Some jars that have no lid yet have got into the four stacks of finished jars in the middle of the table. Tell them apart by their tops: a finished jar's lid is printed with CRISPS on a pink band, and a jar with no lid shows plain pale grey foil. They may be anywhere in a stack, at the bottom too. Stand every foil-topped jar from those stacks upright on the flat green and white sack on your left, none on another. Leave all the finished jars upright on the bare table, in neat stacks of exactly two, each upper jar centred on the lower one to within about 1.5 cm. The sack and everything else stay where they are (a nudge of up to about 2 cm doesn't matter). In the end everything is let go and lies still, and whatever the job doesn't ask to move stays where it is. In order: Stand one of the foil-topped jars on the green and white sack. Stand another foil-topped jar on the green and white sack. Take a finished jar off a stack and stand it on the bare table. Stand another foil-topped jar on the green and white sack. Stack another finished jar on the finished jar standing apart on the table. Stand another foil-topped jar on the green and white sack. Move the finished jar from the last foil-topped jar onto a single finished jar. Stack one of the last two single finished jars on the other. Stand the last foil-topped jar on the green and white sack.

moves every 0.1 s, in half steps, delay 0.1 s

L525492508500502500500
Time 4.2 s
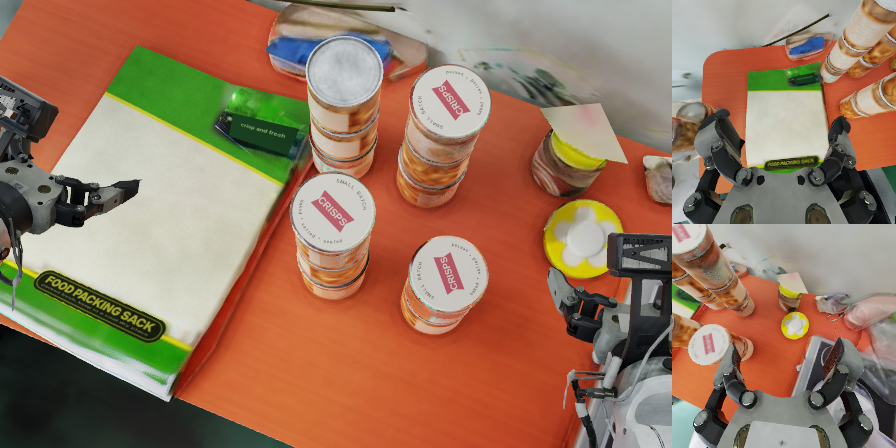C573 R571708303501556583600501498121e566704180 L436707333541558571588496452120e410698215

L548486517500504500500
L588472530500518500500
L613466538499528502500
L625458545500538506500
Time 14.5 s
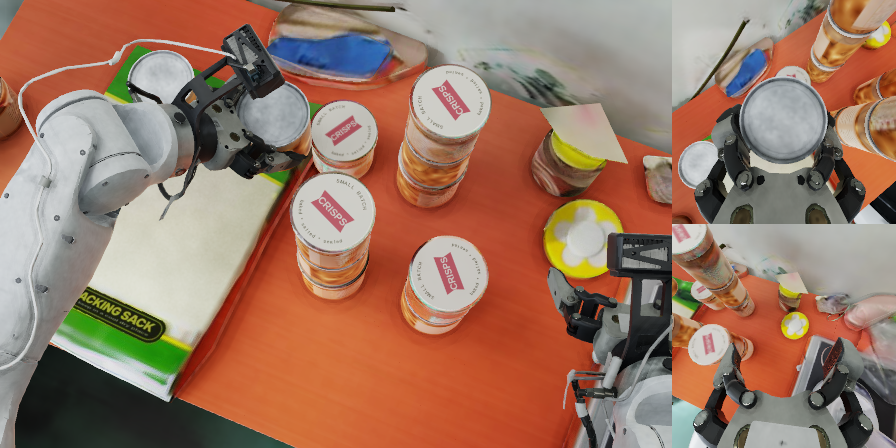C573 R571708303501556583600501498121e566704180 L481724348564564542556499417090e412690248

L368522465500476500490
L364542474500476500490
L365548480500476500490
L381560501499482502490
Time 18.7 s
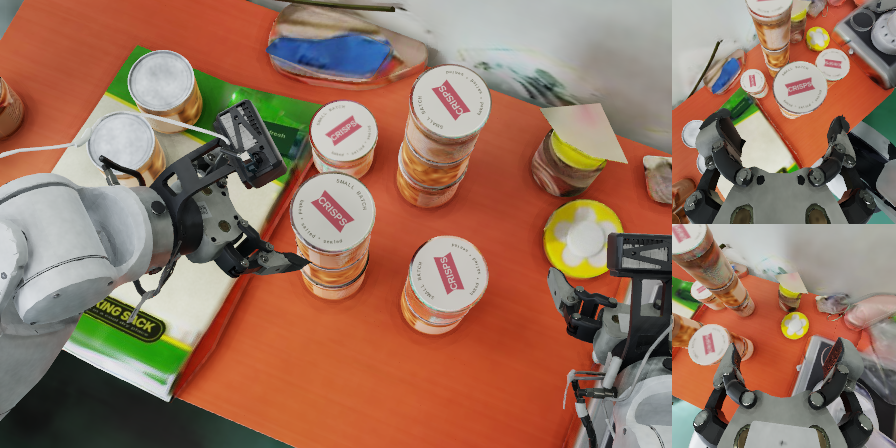C573 R571708303501556583600501498121e566704180 L490699314567564536548500412118e400691237

L532494488e498492517
L509498496
hold
hold
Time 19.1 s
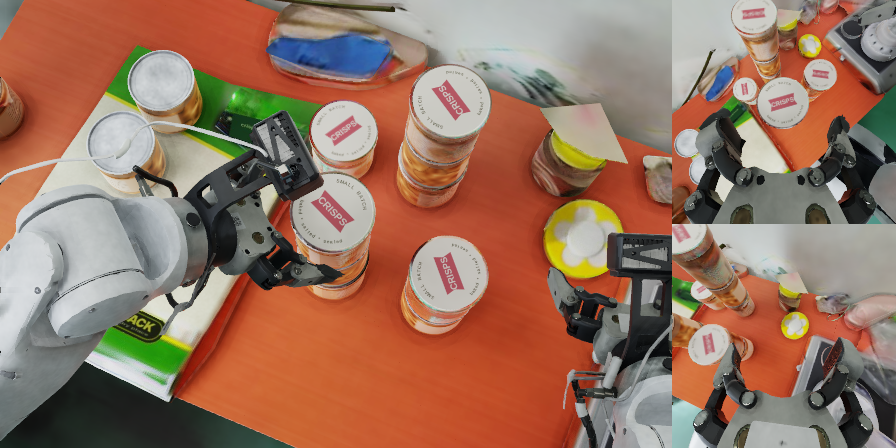C573 R571708303501556583600501498121e566704180 L496697312568564536547499412118e402690239

hold
L503510503
L507520504
L515542509
L523560511
L525562508
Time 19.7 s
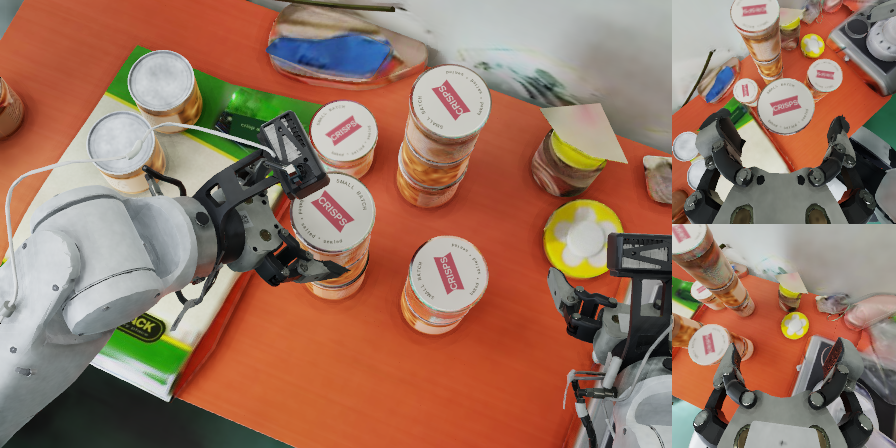C573 R571708303501556583600501498121e566704180 L497702314568563537547501412118e403691239

L522556505
L517540504
L513532501
L508516500498500500460
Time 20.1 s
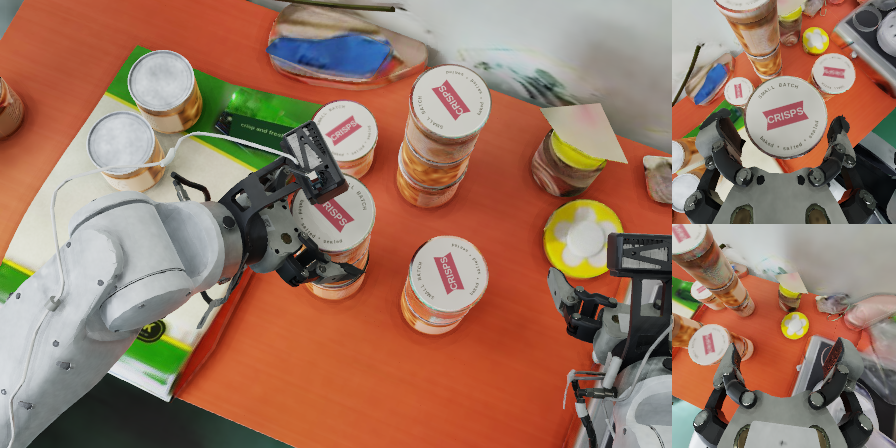C573 R571708303501556583600501498121e566704180 L501712316568564536547500412118e406692238

L503506497500500500460
L501502498500502500463
L501502498500502500478
L501502498500500500478
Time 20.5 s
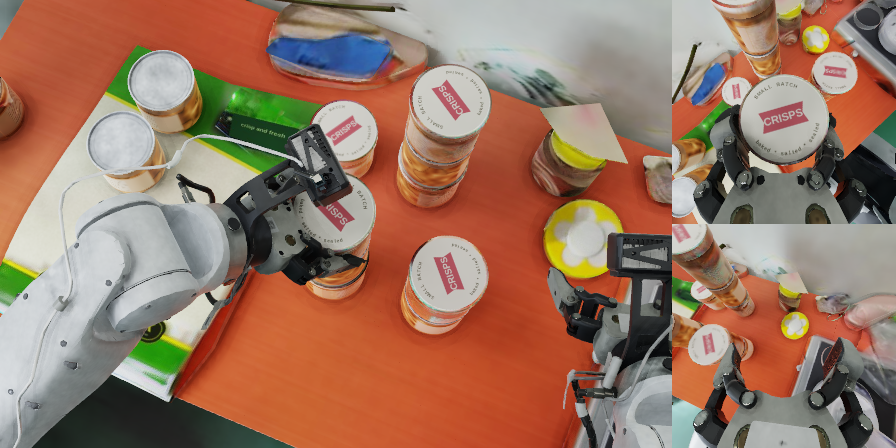C573 R571708303501556583600501498121e566704180 L502713316568564536547500412093e406693238

L500502500500500500478
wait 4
L508488482
L514474464
L533464426500508498490
L547466398500512498490
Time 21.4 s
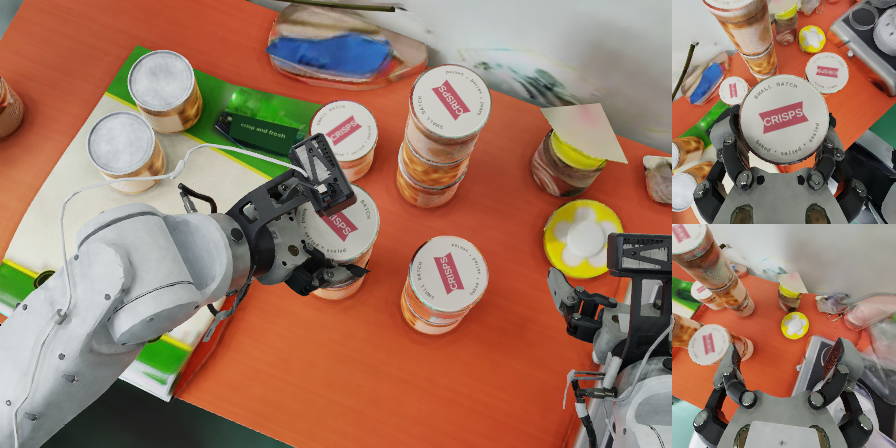C573 R571708303501556583600501498121e566704180 L503710311568565535546500411093e407693237

L560480378500514498490
L566492374500516498490
L574522383500520498490
L579544396500520498490
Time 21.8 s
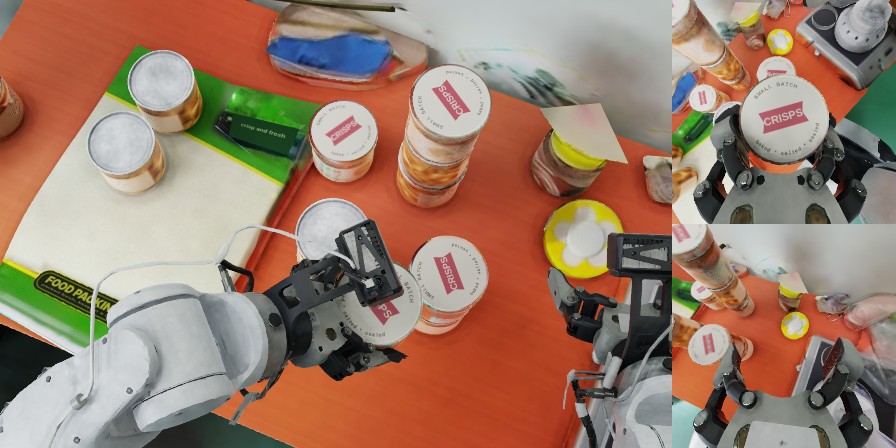C573 R571708303501556583600501498121e566704180 L514708289571565529537500407092e409696231

L582570414498518499490
L585582427498518499490
L581600451498514500490
L576606467498512500490
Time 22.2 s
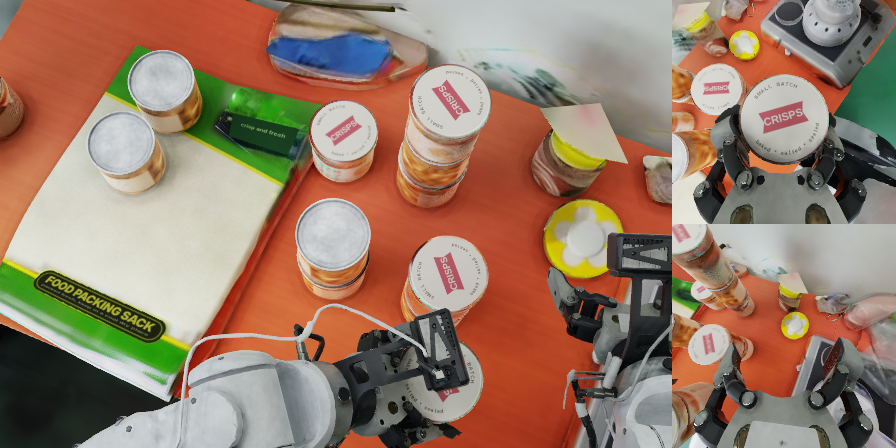C573 R571708303501556583600501498121e566704180 L531723274574564520526500403092e415698227

L563604488498506500490
L553598499
L540584504
L532570504e541504498
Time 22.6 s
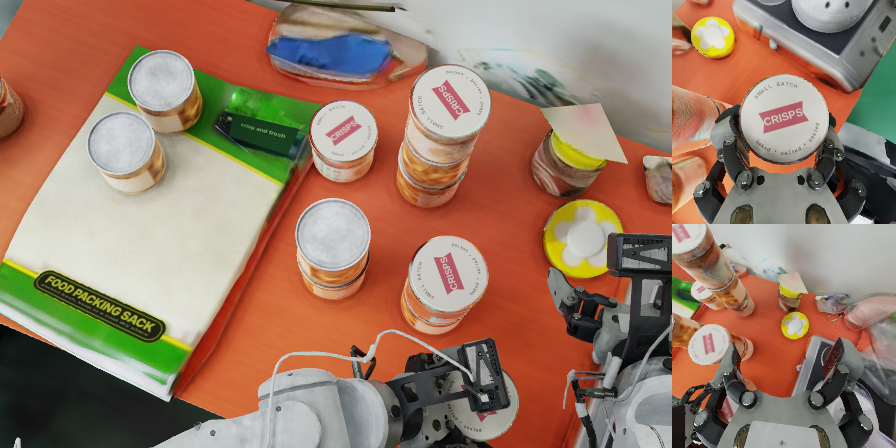C573 R571708303501556583600501498121e566704180 L542743271575564517522499403092e423700227

L522548505e530502497
L513532501
L506514500
L506500500
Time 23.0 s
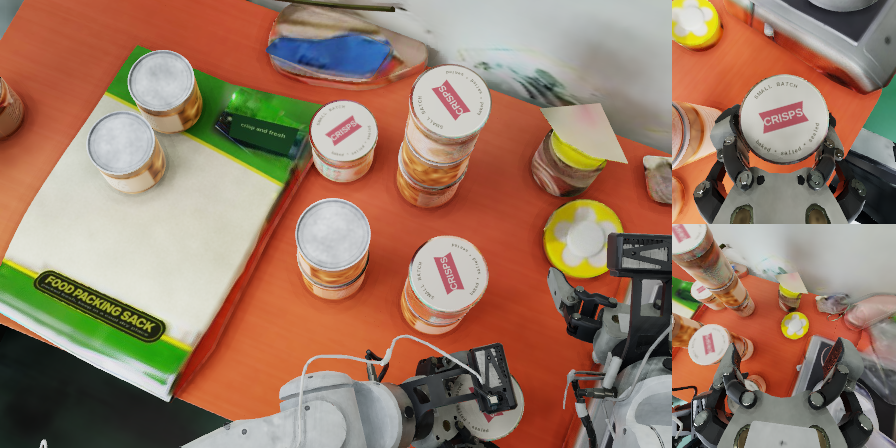C573 R571708303501556583600501498121e566704180 L546753272575564517522499403092e428701227

L504496501
L504496501
L502498500
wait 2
L502498500500500500528
L502498500500500500528
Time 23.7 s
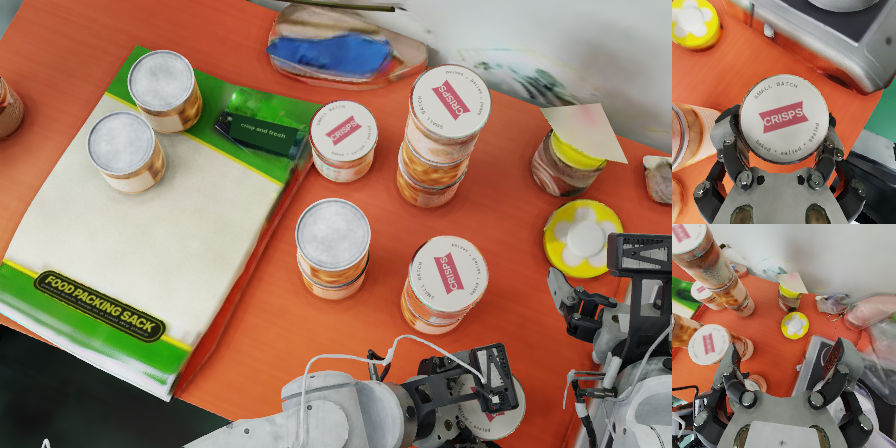C573 R571708303501556583600501498121e566704180 L546753272575564517522499403094e428701227

L502498500500500500523
L500498500500500500506
hold
hold
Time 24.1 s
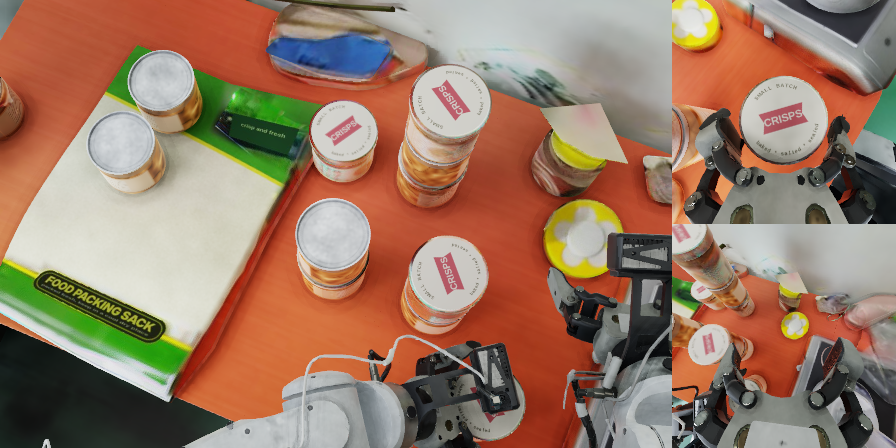C573 R571708303501556583600501498121e566704180 L546753272575564517522499403119e428701226

hold
L483488496
L463476491500498500500
L433454486500494500500
L415438482500490500500
L409420500500486500500
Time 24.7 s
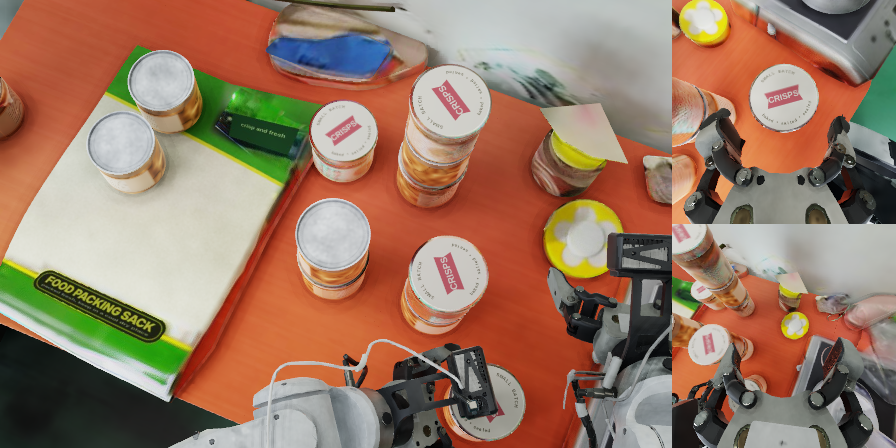C573 R571708303501556583600501498121e566704180 L537746270574564519525500403119e420700223

L411414516500484500500
L418412541502482500500
L421416555500482500500
L424420575502482500500
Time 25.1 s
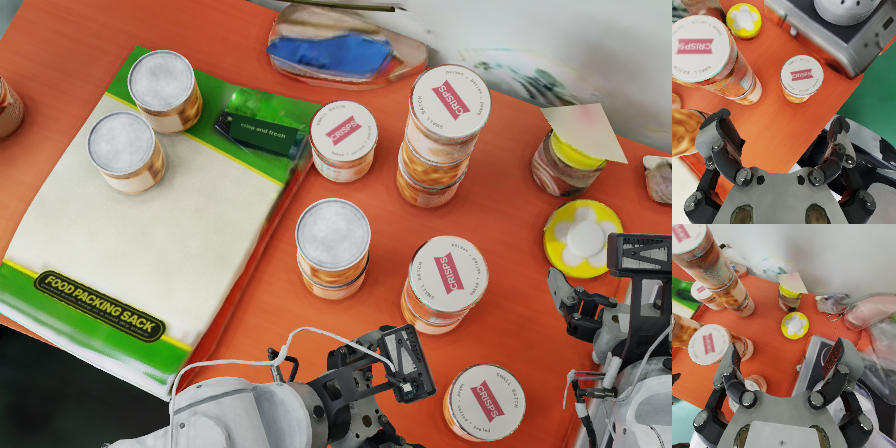C573 R571708303501556583600501498121e566704180 L520729275572565526535499406119e407697220

L426426584502482500500
L428450600502486500500
L431468612502488500500
L434496615502492501500e496492534
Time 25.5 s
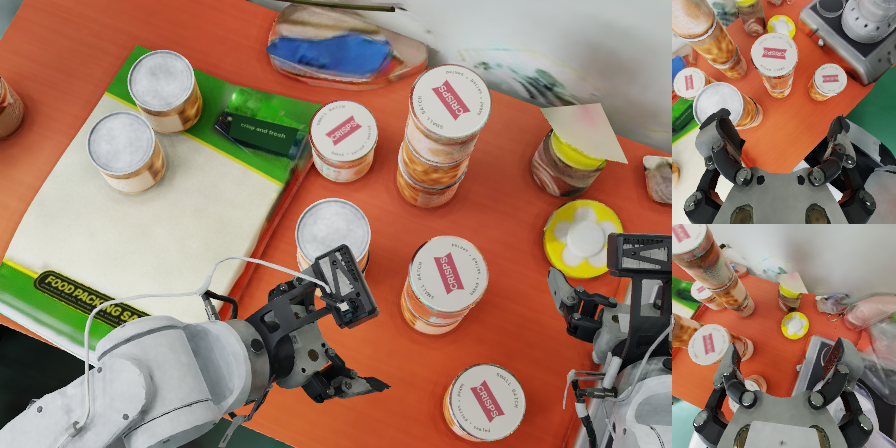C573 R571708303501556583600501498121e566704180 L506716291569564533544498410119e402694224

L441510610e501492537
L457514585
L467512564
L483508531
